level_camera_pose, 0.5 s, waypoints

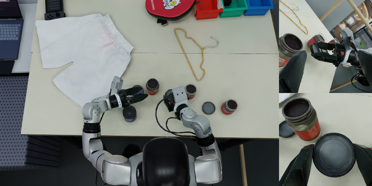R 121 1038 333, -32 58 75, 94 7 35, 55. L -3 950 315, 93 9 35, 29 -75 -59, 73. Camera 1109, -1 95 31, 100 1 0
R530759333468558575594507535055 L499737329593509535529425441073

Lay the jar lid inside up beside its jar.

R531773332485577562597500523014 L489745320589520540545460420073
